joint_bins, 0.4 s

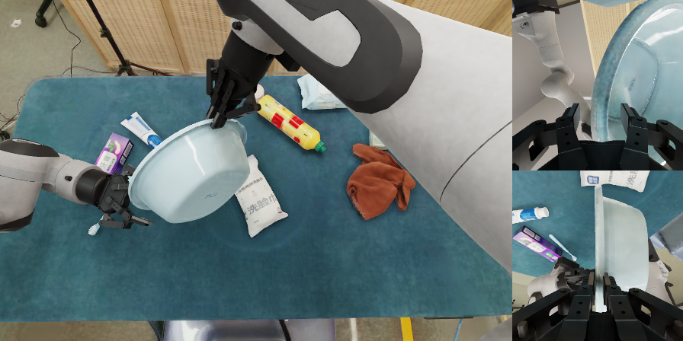R joints -5 22 29 -89 24 95 25, 524 70 346, -40 43 -81, -77 -63 5, 9. L joints 17 36 10 -119 -55 59 -53, 388 208 214, -30 -94 17, 95 -27 16, 48. Camera 233 -19 837, 37 3 -93, 6 -100 -1

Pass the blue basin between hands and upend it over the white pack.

123 127 126 121 137 128 138 0 147 147 131 168 138 106 119 143
